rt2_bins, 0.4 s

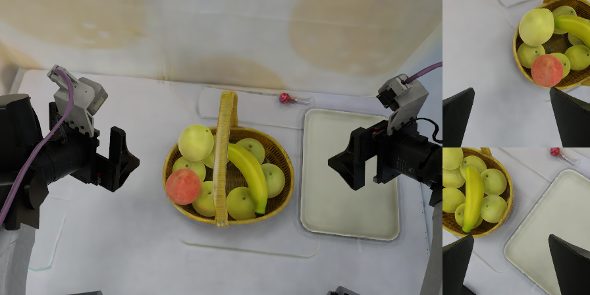R 268 -232 246, 63 51 -58, 50 -84 -20, 86. L 269 174 241, 63 -50 -59, -49 -85 19, 87. Camera 3 4 864, 40 -2 -92, -1 -100 2

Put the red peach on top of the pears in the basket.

0 128 128 128 128 128 128 1 128 128 128 128 128 128 0
